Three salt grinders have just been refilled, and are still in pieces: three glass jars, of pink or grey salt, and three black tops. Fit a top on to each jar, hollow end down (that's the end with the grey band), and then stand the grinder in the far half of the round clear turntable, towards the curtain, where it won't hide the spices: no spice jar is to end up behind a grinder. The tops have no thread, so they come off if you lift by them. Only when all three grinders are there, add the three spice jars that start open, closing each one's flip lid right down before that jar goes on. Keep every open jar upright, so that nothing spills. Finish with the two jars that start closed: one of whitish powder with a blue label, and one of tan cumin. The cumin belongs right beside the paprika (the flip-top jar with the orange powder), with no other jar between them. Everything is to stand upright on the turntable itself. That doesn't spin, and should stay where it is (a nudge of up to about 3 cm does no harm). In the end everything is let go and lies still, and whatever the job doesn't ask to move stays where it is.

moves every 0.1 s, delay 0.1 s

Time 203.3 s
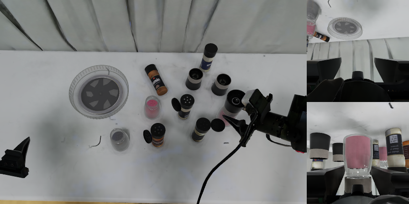C564 R553659319429547553440499420049 L424621287515558580402500518068

R498494501502499502490
R499496500
hold
hold
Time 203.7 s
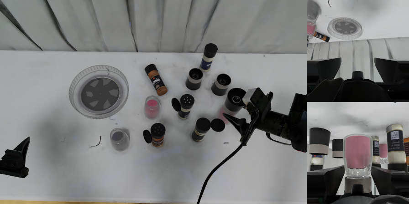C564 R552657319428545553440499420049 L424621287515558580402500518068

hold
hold
R500492500
R500484500
R500467500500499500490
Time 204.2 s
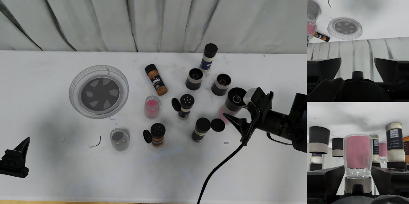C564 R552654319428544553440500420049 L424621287515558580402500518068

R500456500
R496454501
R492458501499498500490
R482469504498497500490
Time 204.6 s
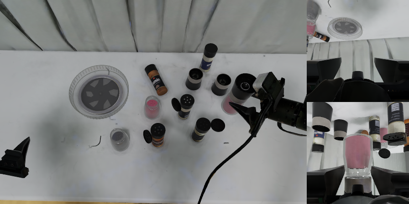C564 R551637320427543553442501419049 L424621287515558580402500518068

R475477507498497500490
R469488510498497499490
R468496513498498498490
R476499513
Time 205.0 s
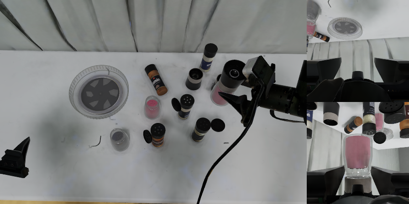C564 R539629323423543547447499415049 L424621287515558580402500518068

R476501515499500498490
R473501518500500498490
R471501517501499498490
R470501516501499498490
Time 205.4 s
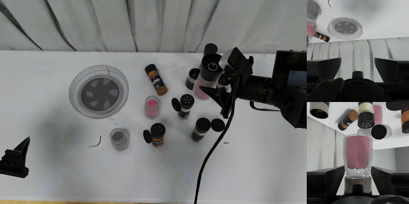C564 R527630327421544544451498413049 L424621287515558580402500518068

R470501518501500498490
R472500518501500498490
R471500518501500498490
R470500519501500498490
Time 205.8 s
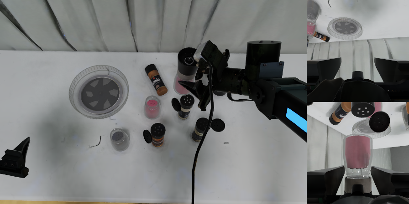C564 R515630332420544540454498411049 L424621287515558580402500518068

R472501518502500498490
R471501517502499498490
R470500519502500498490
R472500518501500497490
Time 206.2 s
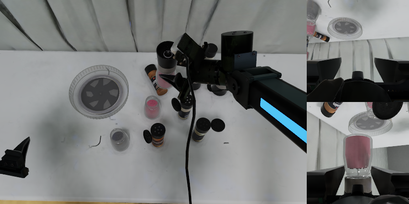C564 R502630337418544537458498409049 L424621287515558580402500518068

R471501517501500498490
R470502518501500498490
R472503517501500498490
R470502517501500497490
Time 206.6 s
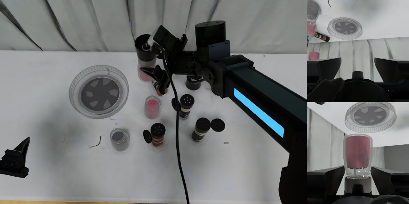C564 R490630342417544533462498407049 L424621287515558580402500518068

R469501519501500497490
R471502518501500498490
R471504516501500498490
R470505517501500498490
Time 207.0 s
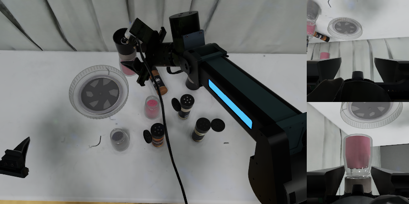C564 R477631347416544530466499406049 L424621287515558580402500518068

R474505516501500498490
R477514513
R479523514500501498490
R487531512501501497490
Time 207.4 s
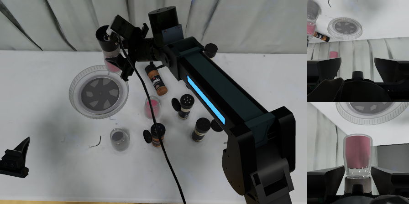C564 R467634351414544527469499405049 L424621287515558580402500518068

R496531507501502497490
R501524507502502498490
R501516509504503499490
R501513508504502499490
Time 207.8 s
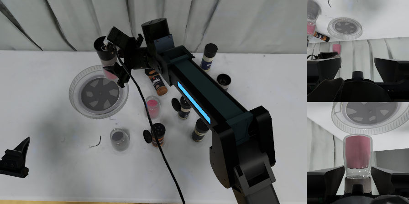C564 R465645351415546525470497405049 L424621287515558580402500518068

R501511508503502499490
R501510507503502499490
R501508507503502499490
R501507507504502499490
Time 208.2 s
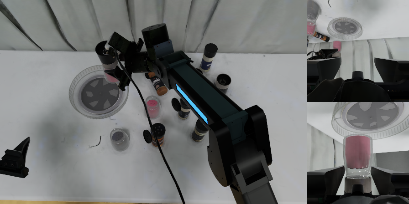C564 R465648351415546525470497405049 L424621287515558580402500518068

R502509507503502499490
R502510506503502499490
R502507506503502499490
R501503506503502499490
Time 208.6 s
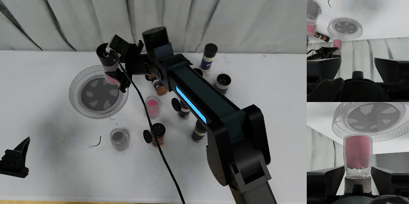C564 R465651351415546525470497405049 L424621287515558580402500518068

R501501506503502499490
R501501506503502499490
R501501506503502499490
R501501506503502499490
R501501505502502499490
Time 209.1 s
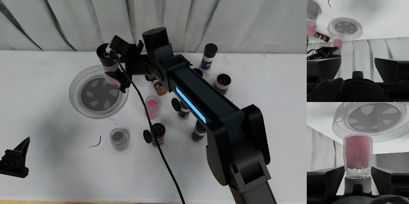C564 R465651352415546526470498405049 L424621287515558580402500518068

R501501504
R501500502
hold
hold
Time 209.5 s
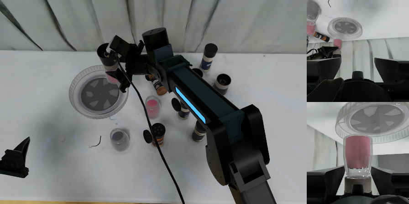C564 R465652352416546528469499405049 L424621287515558580402500518068

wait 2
R500502501
R500505501501501500490
R500507502502501500490
R500509502
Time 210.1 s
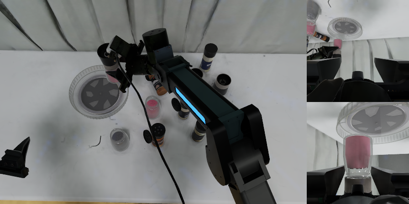C564 R466653353416546529468501405049 L424621287515558580402500518068

R499505501
R499507500
R499508500
R499510499
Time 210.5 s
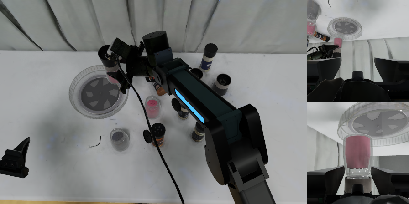C564 R466655353416545529468501405049 L424621287515558580402500518068

R499510499
R499508500
R499508500
R499509499
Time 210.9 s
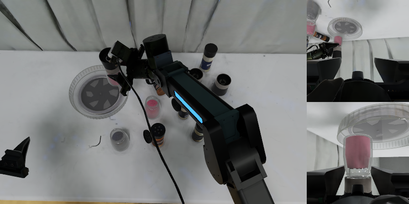C564 R466658353416546529468501405049 L424621287515558580402500518068

R499508500
R499508500
R499509499
R499508499
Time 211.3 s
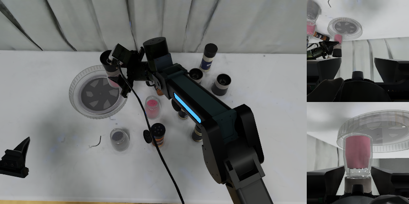C564 R466661353416546529468501405049 L424621287515558580402500518068

R499508500
R499510500
R499511499
R499508500
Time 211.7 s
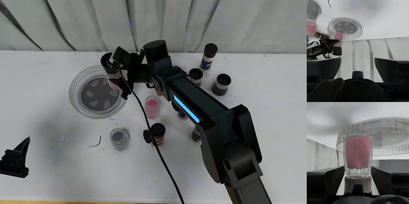C564 R466664353416546529468501405049 L424621287515558580402500518068

R499506500
R499507500
R499506500
R499505500
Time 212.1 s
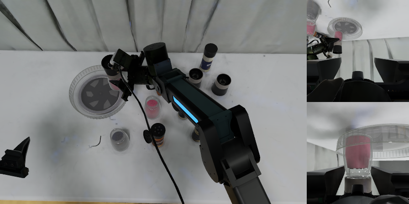C564 R465665353416545530468502405049 L424621287515558580402500518068

R500505499
R500505498499500500514
R500505498499500500512
R500505498499500500508
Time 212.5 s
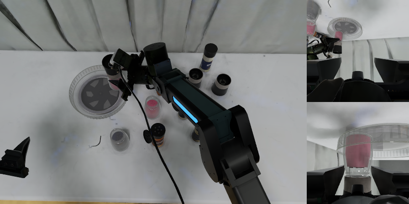C564 R465664354415543530468504405059 L424621287515558580402500518068

R501508497
R501507497
R501506497
R501505498
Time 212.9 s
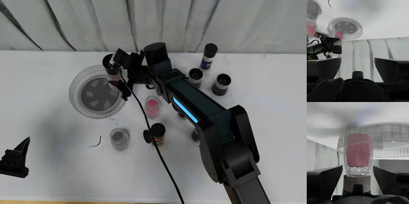C564 R465665353415544530468503405059 L424621287515558580402500518068

R500503499
hold
hold
hold
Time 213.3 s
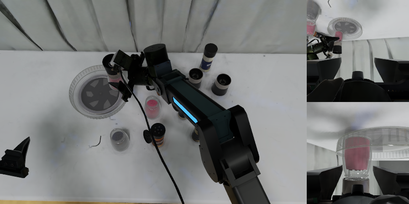C564 R465666353415544530468502405059 L424621287515558580402500518068

hold
R505497498
R509494497
R520485496
R528478494501501500500
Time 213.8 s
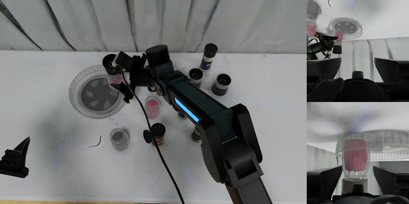C564 R469666351416546529468500405059 L424621287515558580402500518068

R538472496500505499521
R543469498499509497521
R541472499498511496511
R537478500498511495500
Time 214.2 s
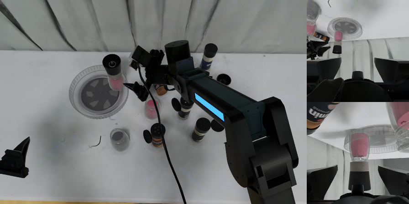C564 R484655349420548535460500408079 L424621287515558580402500518068

R535483500497511495500
R523490500497508496500
R526491501497509496500
R532491498497510496500
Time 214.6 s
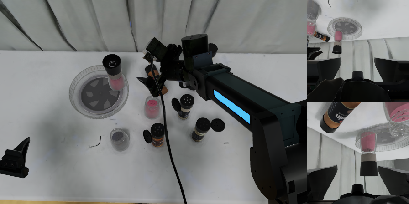C564 R494650348426554541451499413079 L424621287515558580402500518068

R539488499496512495500
R541489501497512495500
R540494499496512495500
R541497498496512495500
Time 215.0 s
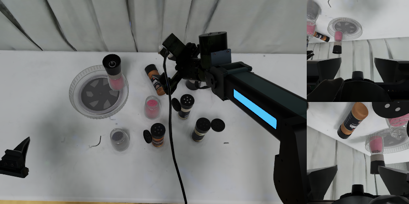C564 R508646347436560548439498421079 L424621287515558580402500518068

R527498499497508497500
R527498500498507497500
R532500498497508496500
R541501498497511495500
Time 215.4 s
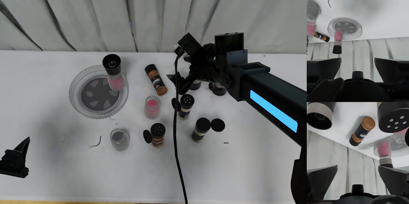C564 R519646346443564551432497427079 L424621287515558580402500518068

R529500500499508496500
R526503499499506497500
R530506497498506497500
R538508498498507497500
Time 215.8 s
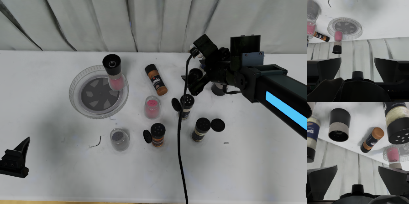C564 R530648345450568554425497434079 L424621287515558580402500518068

R540511499499507497500
R537514498500505497500
R535515498500504497500
R532517499500503498500
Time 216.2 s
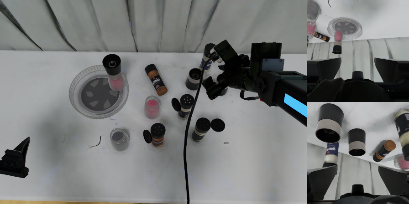C564 R545654344456570556420498440079 L424621287515558580402500518068

R527517499
R522514499
R517510499501500499500
R514507500
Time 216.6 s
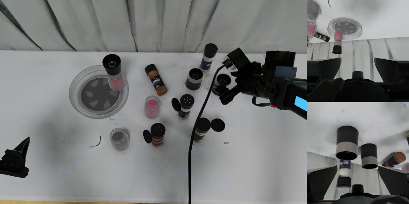C564 R555660343458572556419498442079 L424621287515558580402500518068

R507503500
R507502500
R507502500
R508503500
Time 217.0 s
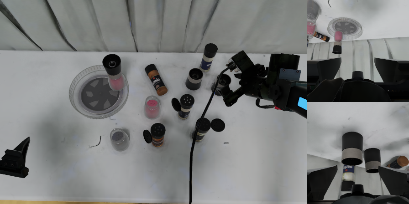C564 R557662343458572556419499442079 L424621287515558580402500518068

R507503500
R506502500
R507502501
R506502501
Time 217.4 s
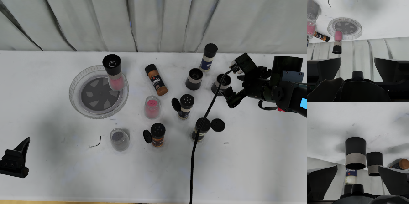C564 R560664343458572556419498442079 L424621287515558580402500518068

R504500501
R501498501
R501497501
R501497501
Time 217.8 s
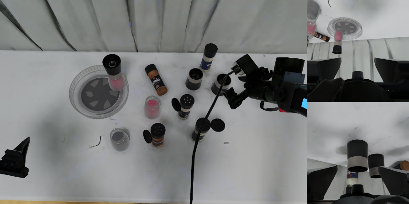C564 R561665343458571556419499442080 L424621287515558580402500518068

R500497501
R501497501
R501497501
R500498500
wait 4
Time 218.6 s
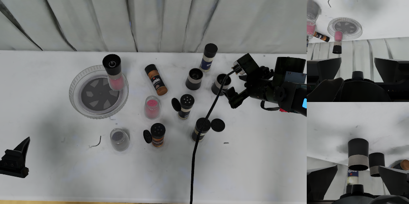C564 R561664343458571557419499442080 L424621287515558580402500518068

R496507505500501500500
R493512510
R492514511
R497509507
R499507506
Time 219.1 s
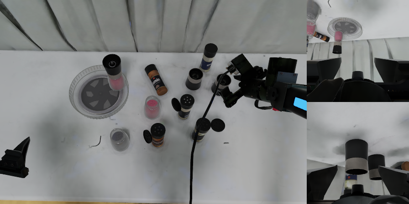C564 R558668346457571556419499441080 L424621287515558580402500518068

R499507507
R498509506
R498508505
R499507505
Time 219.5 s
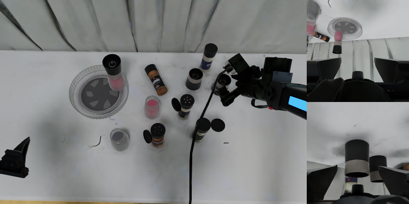C564 R557670348458571557419499441080 L424621287515558580402500518068

R499507506
R499507506
R500506504
R500504502499501499460
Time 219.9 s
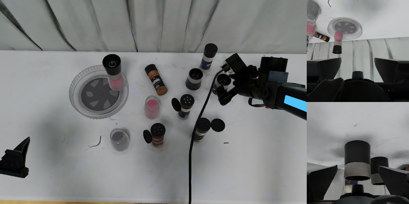C564 R556672349458571557419499441080 L424621287515558580402500518068

R501503501499501499460
R502503500499501499467
R502504500499501499483
R501503500499501499483
